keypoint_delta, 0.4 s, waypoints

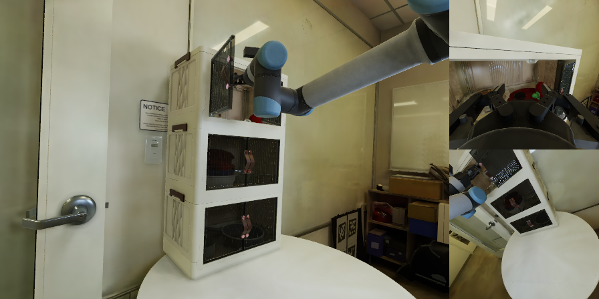R 75 -245 862, -15 1 99, 99 0 15, 85. Camera 471, 0 1 100, 100 -4 0

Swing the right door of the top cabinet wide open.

R530497481503498504513499498
